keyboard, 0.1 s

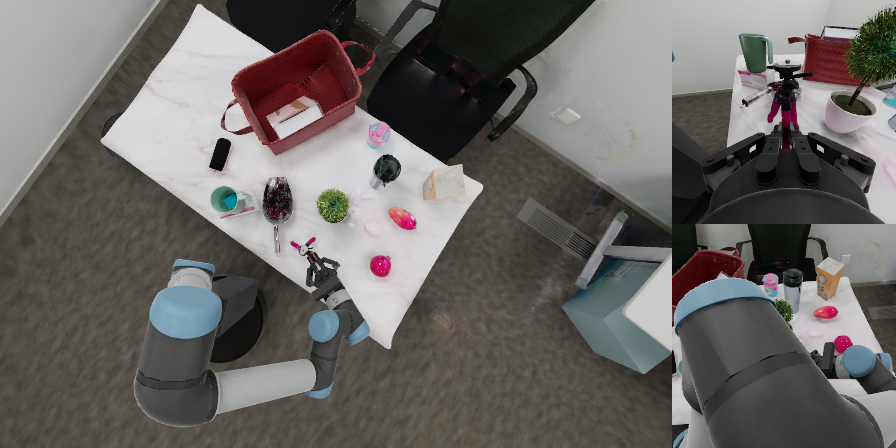R -70 1067 -67, -49 48 73, 81 -7 58, 8. Camera 1154, 1 100 4, 100 -1 0

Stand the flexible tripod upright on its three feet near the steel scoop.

> s1 x8
